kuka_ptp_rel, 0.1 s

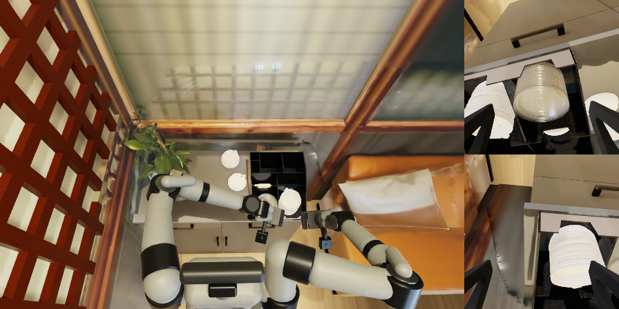R joints -59 103 -84 -123 -98 -29 -6, 274 -366 131, 35 4 -94, -11 99 0, 89. L joints -80 5 -92 -108 -36 -1 -67, 281 -166 144, 24 -7 -97, 26 97 -1, 89. Camera -88 -6 1237, 52 -2 -85, -1 -100 2

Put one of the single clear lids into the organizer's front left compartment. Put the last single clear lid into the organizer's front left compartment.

END
